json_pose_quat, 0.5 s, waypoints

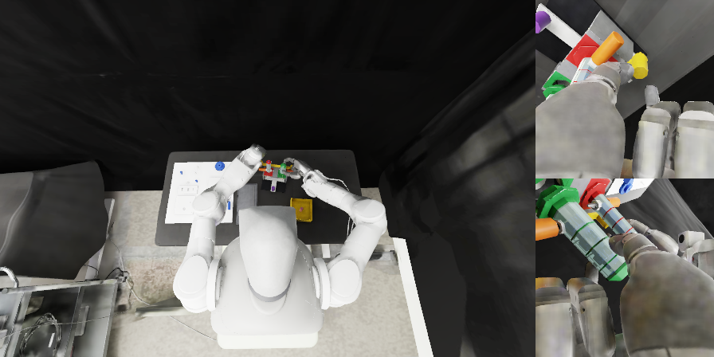R 554 -93 163, 18 78 -60, -97 26 4, 27, tips -40 -78 197, -39 -114 197, -19 -77 100, 0 -79 94, 19 -84 81. L 615 37 131, 1 9 -100, 98 -18 0, 25, tips -42 81 195, -40 113 196, -17 76 101, 2 78 95, 22 81 85. Camera 48 -4 1268, 37 0 -93, -1 -100 -1
{"right": {"position": [0.554, -0.093, 0.163], "rotation": [0.345, -0.539, 0.714, 0.286], "gripper": 0.027, "thumb": [-0.040, -0.078, 0.197], "index": [-0.039, -0.114, 0.197], "middle": [-0.019, -0.077, 0.100], "ring": [0.000, -0.079, 0.094], "little": [0.019, -0.084, 0.081]}, "left": {"position": [0.615, 0.037, 0.131], "rotation": [0.030, -0.767, -0.640, -0.034], "gripper": 0.025, "thumb": [-0.042, 0.081, 0.195], "index": [-0.040, 0.113, 0.196], "middle": [-0.017, 0.076, 0.101], "ring": [0.002, 0.078, 0.095], "little": [0.022, 0.081, 0.085]}}

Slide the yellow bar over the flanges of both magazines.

{"right": {"position": [0.554, -0.092, 0.156], "rotation": [0.343, -0.540, 0.715, 0.282], "gripper": 0.000, "index": [-0.039, -0.113, 0.197]}, "left": {"position": [0.616, 0.037, 0.131], "gripper": 0.028, "thumb": [-0.042, 0.082, 0.195], "index": [-0.040, 0.112, 0.196]}}
